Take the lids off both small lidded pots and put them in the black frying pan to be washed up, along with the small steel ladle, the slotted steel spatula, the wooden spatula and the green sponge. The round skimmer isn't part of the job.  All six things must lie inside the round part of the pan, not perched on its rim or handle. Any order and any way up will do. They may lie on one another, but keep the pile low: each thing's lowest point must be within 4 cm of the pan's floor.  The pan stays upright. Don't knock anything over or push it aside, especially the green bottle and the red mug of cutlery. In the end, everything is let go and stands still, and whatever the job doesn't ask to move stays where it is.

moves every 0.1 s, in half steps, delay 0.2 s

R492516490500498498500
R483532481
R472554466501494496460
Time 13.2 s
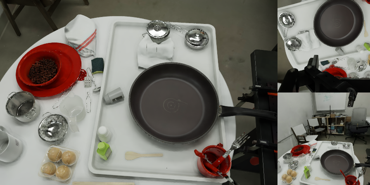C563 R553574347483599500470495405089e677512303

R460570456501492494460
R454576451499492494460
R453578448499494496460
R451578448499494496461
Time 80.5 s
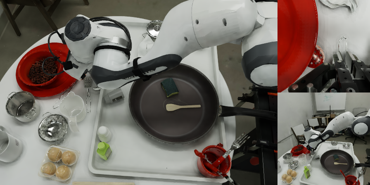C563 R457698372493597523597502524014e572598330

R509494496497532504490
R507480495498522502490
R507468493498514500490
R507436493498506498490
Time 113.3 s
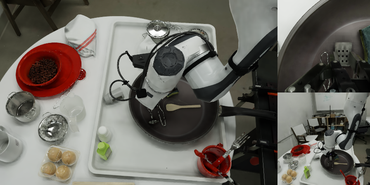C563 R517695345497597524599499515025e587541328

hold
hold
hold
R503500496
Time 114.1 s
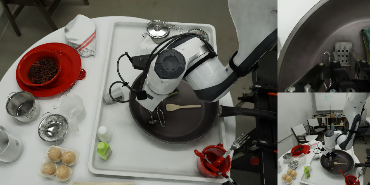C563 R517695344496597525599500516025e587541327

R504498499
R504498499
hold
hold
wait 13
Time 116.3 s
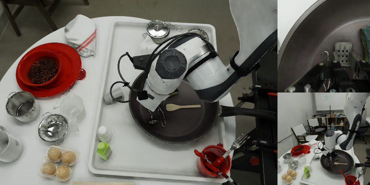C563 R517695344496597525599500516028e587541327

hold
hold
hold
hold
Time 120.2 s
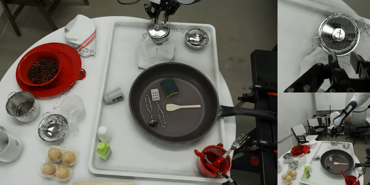C563 R523671413500600506598499521030e608541359

R482522511488498500500
R484522511488498500500
R486524512488498500500
R486524512488498500500
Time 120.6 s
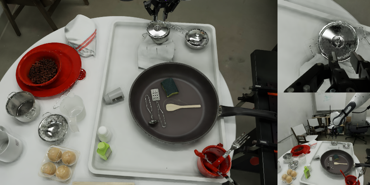C563 R523672417500600505598499521030e608544361

R486524512490498500500
R486522510490498500500
R485518503490498500500
R488516500490498500500
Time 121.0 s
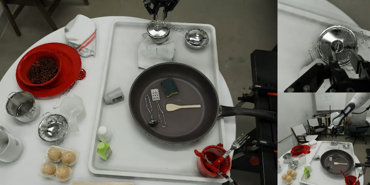C563 R523673420500600504598499521030e608546363

R488514498490498500500
R489514496490498498500
R489514494490498498500
R487514493490498500500
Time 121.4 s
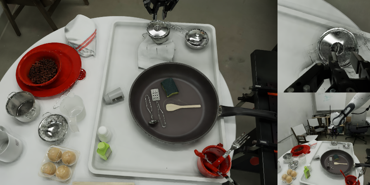C563 R522674421500600504598499521030e607547363

R487512495492498500500
R490508500
R496504501
hold
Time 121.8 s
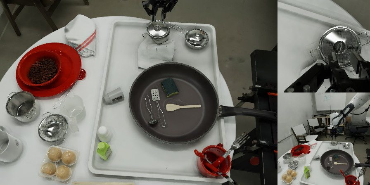C563 R521675420500600501598500522030e607549364

hold
hold
R502498498
R502498498
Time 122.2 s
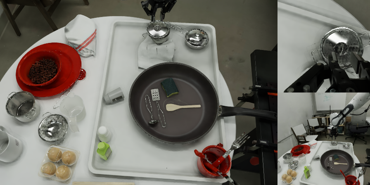C563 R520676420500600499598500522030e606551365

R502498498
R502498498
R502498498
R502498498
R502498498
R502498498
R502498498
R502498498
R502498498
R502498498
R502498498
R506506499500516500500
R511516498500532500500
R512528500502540500500
R510536502502538498500
R503536505504532501500
R493536505506520503500
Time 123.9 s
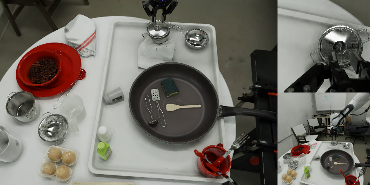C563 R522677419501600498600499510030e606551365

R489536506506512503500
R487536506505508505500
R486536508505506505500
R486534510505504505500
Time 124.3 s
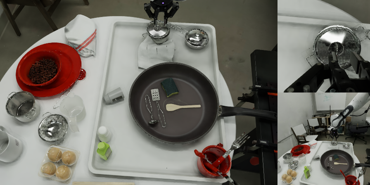C563 R524680419502600498600498501030e606552365

R486534510505504505500
R486528510506504503500
R486524512506504503500
R484520511506504503500
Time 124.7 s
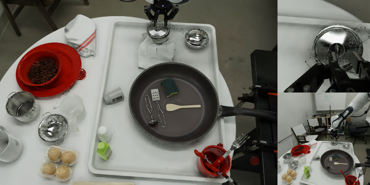C563 R524683419502600498600498500030e605553365

R483516513505504505500
R483516513505504505500
R483516513505504505500
R486516512506502503500
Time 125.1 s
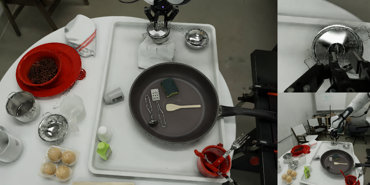C563 R524684418502600498600498500030e605553365

R488512508
R491506506
R495500505
R499498504
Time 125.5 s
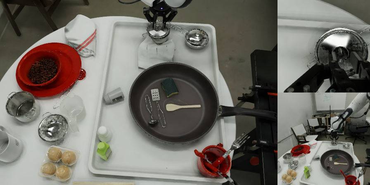C563 R522686419500600500600500499030e604555365

R502498502
hold
hold
hold
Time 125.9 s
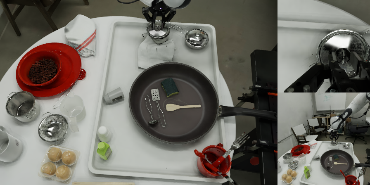C563 R522686420500600500600500498030e603555365

hold
hold
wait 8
R502498498498500500470
R502498498498500500470
